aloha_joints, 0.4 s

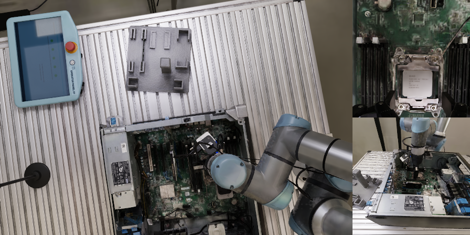R joints 54 -99 146 -136 -89 57, 324 -64 36, 0 0 -100, 100 -5 0, 68. Camera 424 -163 1088, -1 -6 -100, -98 19 0
[0.944, -1.734, 2.546, -2.367, -1.556, 0.989, 0.78]

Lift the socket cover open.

[0.944, -1.726, 2.551, -2.380, -1.556, 0.989, 0.69]
